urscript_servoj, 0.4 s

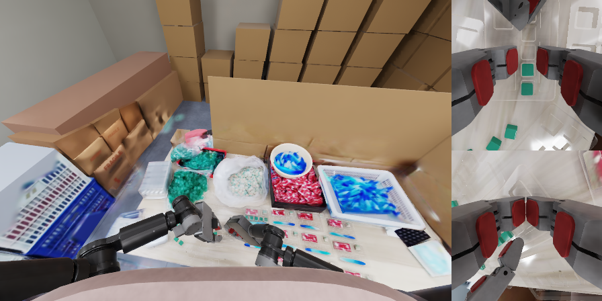R joints -98 109 -145 62 -23 -49 -80, 345 -26 17, 28 34 -90, -57 -70 -44, 11. L joints -103 -115 143 -46 -5 58 31, 326 31 21, 2 -30 -95, -100 -5 -1, 30. Torso joints 248. Base. Camera 79 -1 943, 69 -1 -73, -1 -100 1
servoj([-1.7018, 1.9085, -2.5300, 1.0900, -0.4024, -0.8564, -1.3932]) # right
rq_move(229) # right
servoj([-1.7892, -2.0072, 2.4997, -0.7959, -0.0904, 1.0127, 0.5378]) # left
rq_move(184) # left
set_torso([0.248])
set_base([0.000, 0.000, 0.0000])

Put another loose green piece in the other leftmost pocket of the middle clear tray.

servoj([-1.7016, 1.9085, -2.5295, 1.0897, -0.4029, -0.8562, -1.3919]) # right
servoj([-1.8033, -1.9914, 2.5539, -0.7980, -0.1306, 1.0156, 0.4995]) # left
rq_move(162) # left
set_base([0.000, 0.000, 0.0001])
